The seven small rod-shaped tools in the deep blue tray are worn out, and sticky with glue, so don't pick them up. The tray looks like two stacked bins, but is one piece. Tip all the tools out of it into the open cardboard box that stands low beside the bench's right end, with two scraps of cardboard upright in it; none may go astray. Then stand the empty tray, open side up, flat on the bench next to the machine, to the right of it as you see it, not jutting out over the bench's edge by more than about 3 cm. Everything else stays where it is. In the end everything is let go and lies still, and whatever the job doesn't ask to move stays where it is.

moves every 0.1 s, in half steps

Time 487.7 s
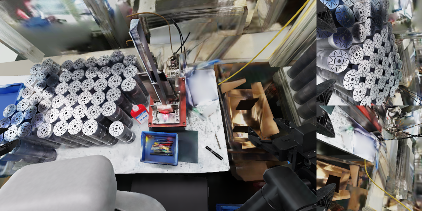C564 R567674299477556580596499528093e521670203 L317646295546559567583497445092e335640193

R490502501497496496460
R480504505497492494460
R455508508494482489463
R435512509492476483480e536484449
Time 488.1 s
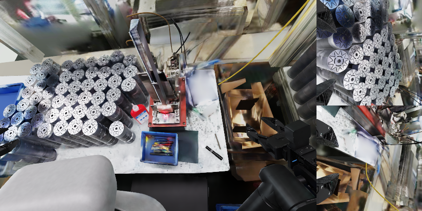C564 R561675301474559576593494536054e523669200 L317646295546559567583497445092e335640193

R404518506489466477494e544478434
R381528499486458472500
R364528494491454477500
R357526484493452481500e530476454
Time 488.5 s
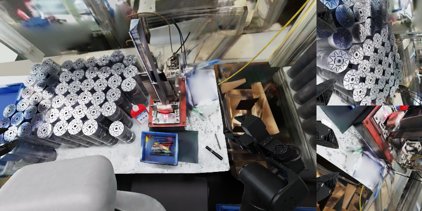C564 R538679301466569563577482561051e529666190 L317646295546559567583497445092e335640193

R359526470494452489500e536472451
R357524456495452495500
R366520445494456501500
R367514437492456503500
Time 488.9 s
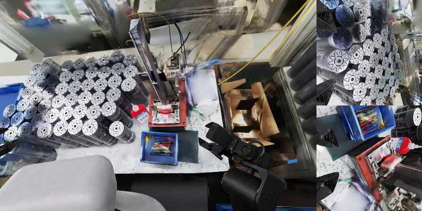C564 R510683292450573547552482583051e533662183 L317646295546559567583497445092e335640193

R373512426491458505500e521480475
R377510419489458509500e527478478
R390512414487460510500
R398512412487462508500
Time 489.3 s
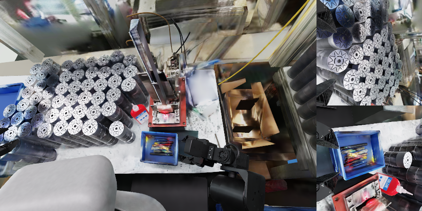C564 R486685276435572524527492596051e537659179 L317646295546559567583497445092e335640193

R415512422487470508500
R433512436489476506500
R458510457492484503500e531484502
R474506471496488503500e533484504
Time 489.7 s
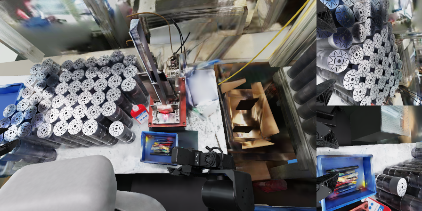C564 R475688265430571510513499599051e540657178 L317646295546559567583497445092e335640193

R490502485498494500500
R495500495
hold
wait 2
R490508501
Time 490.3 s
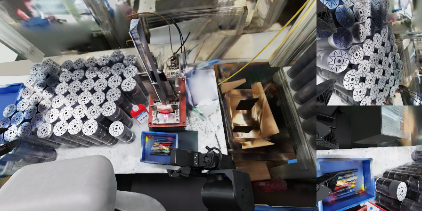C564 R473688264430571508511500599051e541656179 L317646295546559567583497445092e335640193

R484516504
R471534508
R457546514500498502500
R453546508
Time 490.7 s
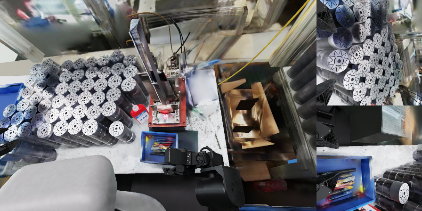C564 R467695266430571508511499599051e540658181 L317646295546559567583497445092e335640193

R458542503
R464534501
R470528500
R476522501
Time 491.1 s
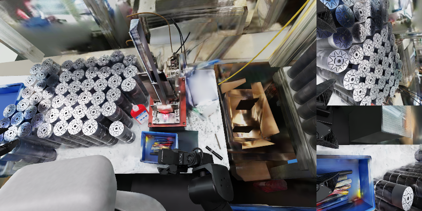C564 R461702266429570508510500599051e537660182 L317646295546559567583497445092e335640193

R480518501
R488510502498500500460
R496504501498500500460
R500502502500500500460
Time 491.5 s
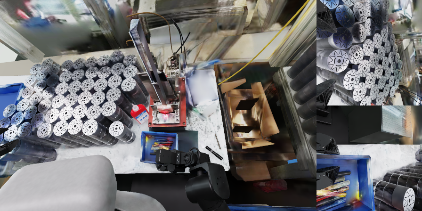C564 R459703266429570507510500599016e536661183 L317646295546559567583497445092e335640193

R500502500500500500477
R500502500500500500491
R500502500500500500494
R500502500500500500494
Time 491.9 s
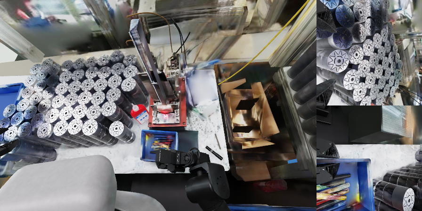C564 R459703267429570507510500599007e536661183 L317646295546559567583497445092e335640193

R500502500500500500494
R502492498
R502480498
R503458496
R505440495
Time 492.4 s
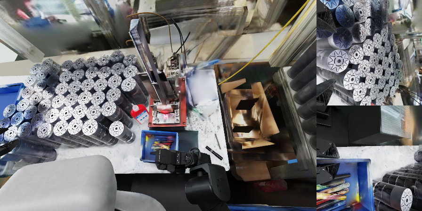C564 R459699265429571506510501599007e536661183 L317646295546559567583497445092e335640193

R506446497
R506462497
R504482499
R502492502
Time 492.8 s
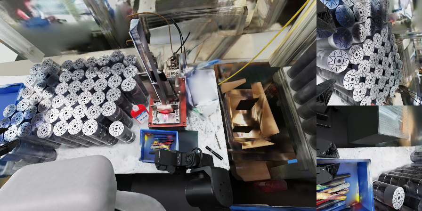C564 R460693264429570507510500599007e538660184 L317646295546559567583497445092e335640193

R500496500
R500496500
R498496500
R498496502
R498496502
R498494500
R498496500
R498496500
R498496500
R498496500
R498496500
R498496500
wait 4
R510500497
R519500493
R546506484502502500494
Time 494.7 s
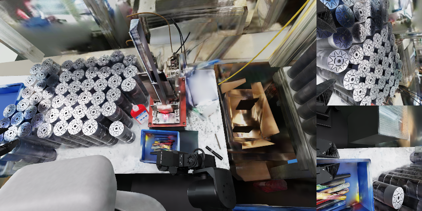C564 R463692263429570507509499600007e538658180 L317646295546559567583497445092e335640193

R563508476504502501494
R595510469502508502494
R617510467502512502494
R638506472500524500494
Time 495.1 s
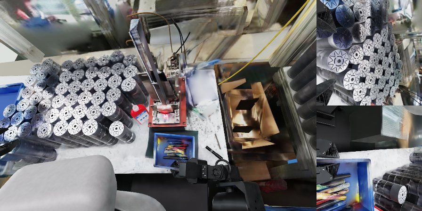C564 R480692257427567513514495599007e539648165 L317646295546559567583497445092e335640193

R645498479496532501494
R644492503494542501494
R641488528492550499494
R625492558492556501494
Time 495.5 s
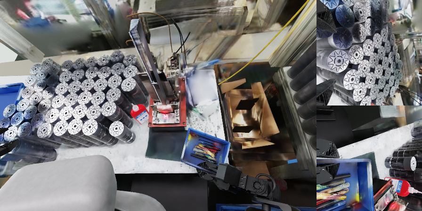C564 R508690260433567532543500590007e533644156 L317646295546559567583497445092e335640193

R610496582494558501494
R594500599496560503494
R584502606498560502494
R572504606499560506494
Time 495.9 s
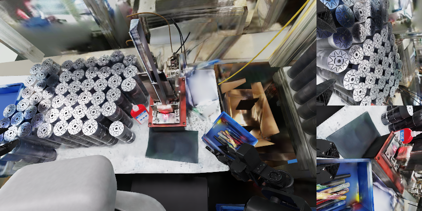C564 R527691280452568556578505562007e531653166 L317646295546559567583497445092e335640193

R566504606499560510494
R562506605498560516494
R560504603498562518494
R557502599499562522494
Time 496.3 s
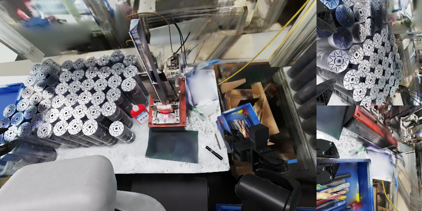C564 R541693299474566571596517520007e525665185 L317646295546559567583497445092e335640193

R557500597499560526494e458542627
R559502595500558532494e453530635
R563504593500558534494
R564506588503558540494
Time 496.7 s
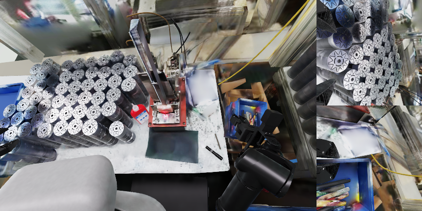C564 R553696318492563577590539478007e515671211 L317646295546559567583497445092e335640193

R562504587506556544494
R566506574508552549494
R576510571513556555494e522490542
R576506569524556563494e517494522
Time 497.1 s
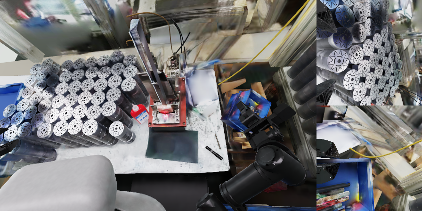C564 R564696332500555583565564458007e515670223 L317646295546559567583497445092e335640193

R571508563531554571494
R560518545535544564494
R543518535537536550494
R530514526537528539494e500506470
